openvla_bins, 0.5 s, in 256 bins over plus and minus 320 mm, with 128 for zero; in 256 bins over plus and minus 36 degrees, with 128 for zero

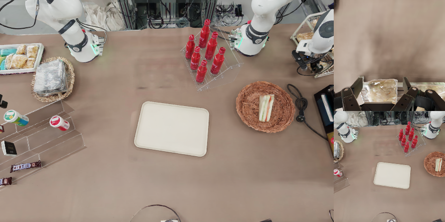R 826 -263 1045, 43 24 87, -24 -90 37, 76. Camera 950, -4 -37 -93

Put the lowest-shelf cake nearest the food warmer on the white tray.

138 126 127 132 142 122 229
